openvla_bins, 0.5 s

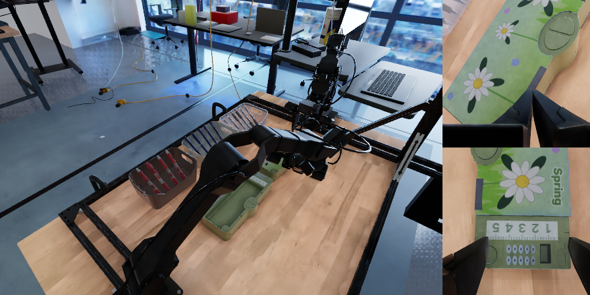R 310 -63 938, -35 89 28, -72 -45 53, 59. L 225 52 807, -9 10 99, 93 37 5, 0. Camera 629, 0 -77 -64

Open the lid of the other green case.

129 129 127 128 128 129 191 138 133 128 147 130 79 0
